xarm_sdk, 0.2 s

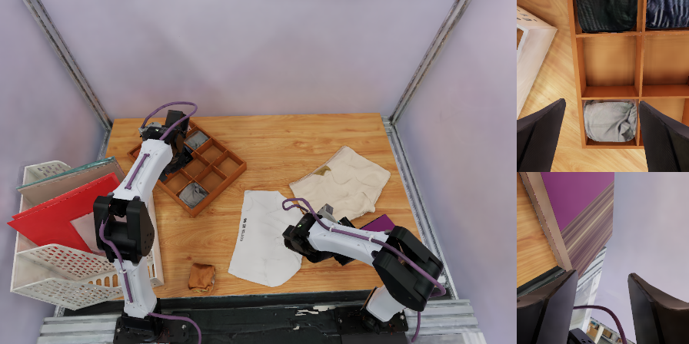R 172 -292 124, 34 -79 -50, 21 -46 86, 50. L 443 271 132, 34 36 -87, 68 -73 -3, 65. Camera -90 32 979, 52 -4 -85, -4 -100 2
right.set_servo_cartesian([171.6, -291.5, 124.2, 120.2, 0.8, 23.7])
right.set_gripper_position(486)
left.set_servo_cartesian([443.1, 271.3, 132.5, -177.8, -29.9, 42.1])
left.set_gripper_position(630)

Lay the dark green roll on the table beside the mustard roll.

right.set_servo_cartesian([171.6, -291.5, 124.2, 120.3, 0.7, 23.7])
right.set_gripper_position(487)
left.set_servo_cartesian([499.1, 311.5, 115.8, -180.7, -32.4, 45.7])
left.set_gripper_position(620)
